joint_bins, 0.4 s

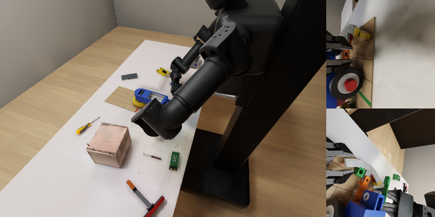R joints -30 -40 80 -68 -17 -33 54, 202 -74 46, -41 77 -48, 89 45 -3, 31. L joints -53 50 -106 -101 -151 -7 22, 258 60 54, -9 -70 -71, 99 -10 -3, 22. Camera 57 743 851, 21 -65 -73, -95 -31 0

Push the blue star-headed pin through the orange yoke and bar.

123 116 125 124 119 123 140 79 128 128 128 128 128 128 128 0
